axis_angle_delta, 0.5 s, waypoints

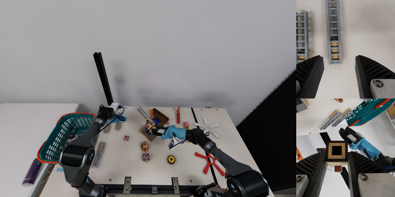R 298 -22 196, 38 84 -39, -70 54 47, 31. L 410 237 105, 40 -4 -92, -5 -100 2, 47. Camera -87 36 853, 70 -2 -71, 1 -100 3

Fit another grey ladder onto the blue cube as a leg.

right position: 0.0 0.0 0.0; rotation: 0.41 0.82 -0.39 0.1; gripper: 0.0
left position: -0.3 1.5 -4.7; rotation: 0.08 0.93 0.35 8.9; gripper: 4.7
